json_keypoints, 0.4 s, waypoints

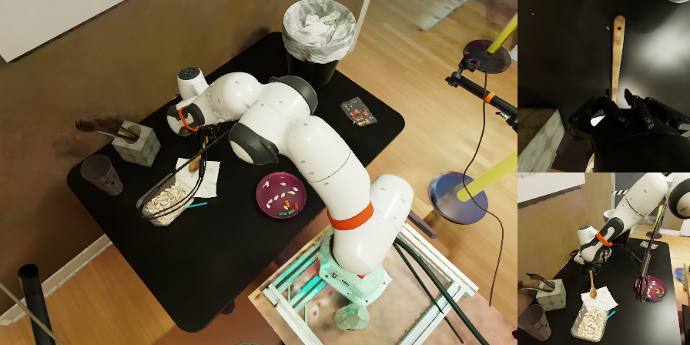R 678 53 41, -1 0 -100, -85 -53 1, 41. Camera -17 362 1152, 35 -30 -89, -64 -77 0
{"arm": {"points": [679.6, 52.9, 160.9, 703.9, 69.6, 40.7, 652.4, 37.3, 41.2]}}

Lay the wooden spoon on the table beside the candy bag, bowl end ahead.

{"arm": {"points": [678.6, 53.1, 130.9, 703.6, 69.6, 10.9, 652.8, 37.3, 11.0]}}
